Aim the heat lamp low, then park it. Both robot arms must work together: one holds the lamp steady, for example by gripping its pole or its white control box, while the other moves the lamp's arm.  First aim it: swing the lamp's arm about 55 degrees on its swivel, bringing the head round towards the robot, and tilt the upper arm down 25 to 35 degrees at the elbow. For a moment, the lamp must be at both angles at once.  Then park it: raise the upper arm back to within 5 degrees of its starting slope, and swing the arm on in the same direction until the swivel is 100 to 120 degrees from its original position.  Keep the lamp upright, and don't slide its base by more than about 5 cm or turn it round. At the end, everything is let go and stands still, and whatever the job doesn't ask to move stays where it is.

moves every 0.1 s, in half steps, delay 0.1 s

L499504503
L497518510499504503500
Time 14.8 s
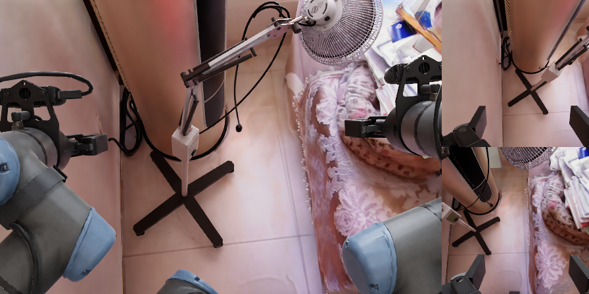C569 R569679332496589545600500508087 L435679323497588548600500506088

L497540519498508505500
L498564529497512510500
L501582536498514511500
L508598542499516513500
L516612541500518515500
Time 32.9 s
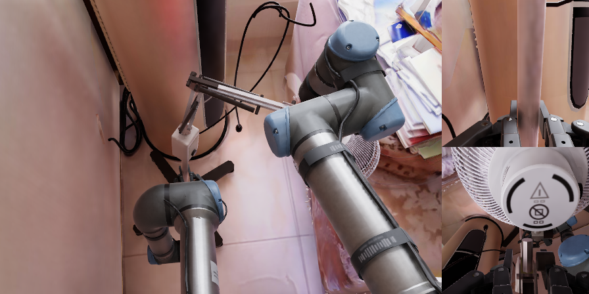C569 R544732356486599499468495406031 L468869377477509597597508522023

R487514473501512508490
R487514473502510506490
R486512475502510506490
R487510477501510504490
R488510481500510506490
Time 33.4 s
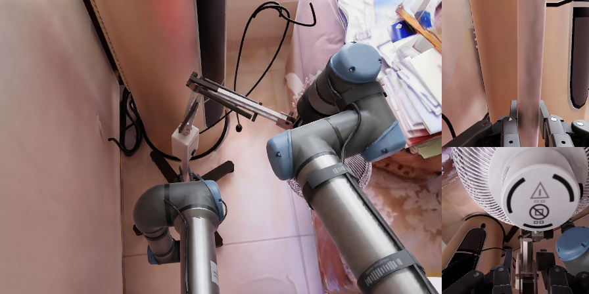C569 R541735350481598502460494409031 L468869377477509597597508522023

R488510481500508506490
R491508482501506504490
R492506484501506504490
R492506486501506502490
R494506490
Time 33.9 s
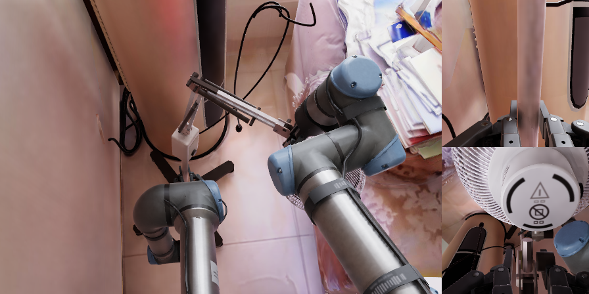C569 R539736347478598504454494411031 L468869377477509597597508522023

R494504490501504502490
R495504491
R494504490501504502490
R495506491
R495504491499504503490
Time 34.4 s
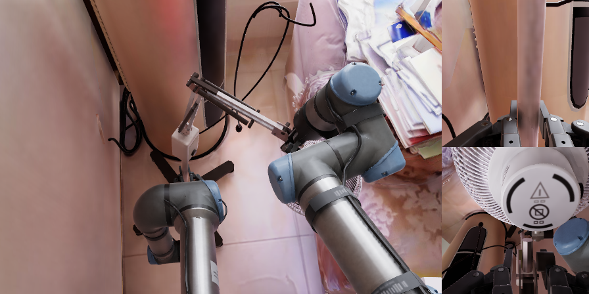C569 R538737345477597505452494413031 L468869377477509597597508522023

R495504493
R495504491501504502490
R495504493
R495504493
R496502495501502502490
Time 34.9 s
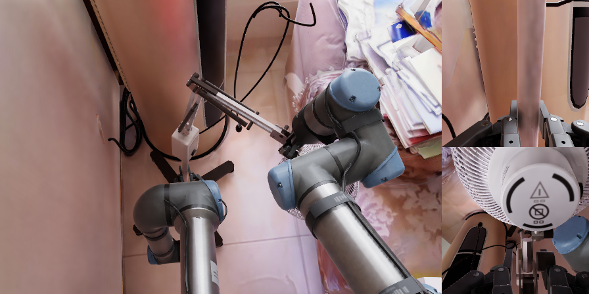C569 R537738344477597506449493414031 L468869377477509597597508522023

R495502493
R495502493
R496502495501502502490
R495504493
R495502493
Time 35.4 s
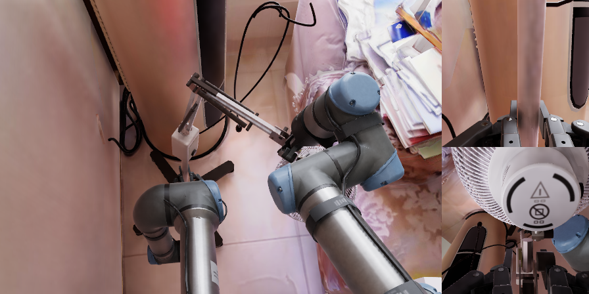C569 R537738343476597507448493415031 L468869377477509597597508522023

R495502493501502502490
R498502494
R499502496
hold
hold
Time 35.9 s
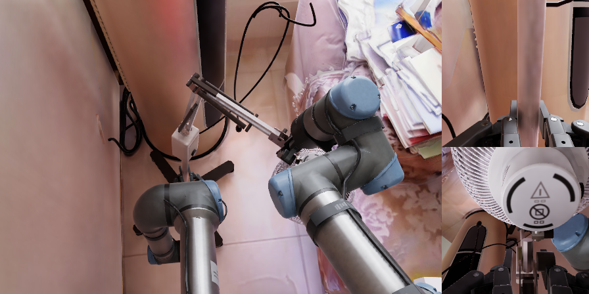C569 R536739342475596508447493415031 L468869377477509597597508522023

hold
R498500494498502501490
R496498491497504499490
R496496489
R498494490499504496490
R499492492
R498490490499506496490
R496488491499506498490
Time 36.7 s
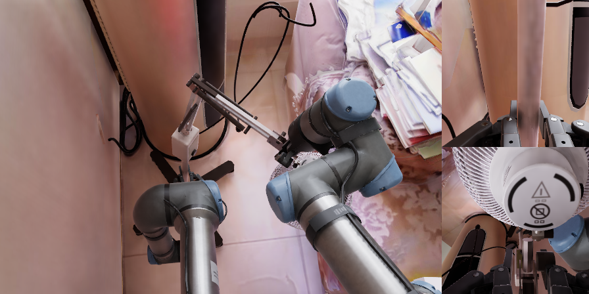C569 R535738340477597506445492417031 L468869377477509597597508522023

R496488489499508496490
R496486489499506496490
R495484487499508496490
R494482485497508497490
R492480484497510497490
